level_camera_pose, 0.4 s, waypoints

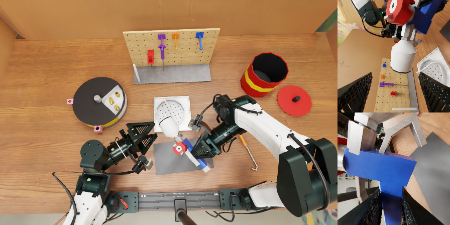R 75 662 85, -73 48 -48, 18 82 54, 28. L -63 604 151, 83 10 55, 3 97 -23, 79. Camera 801, -1 94 34, 100 1 0
R519665271427548452518582554028 L484651288583510555503597477079

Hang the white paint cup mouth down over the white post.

R518662271423540450515587547000 L486651287585512551495599485080
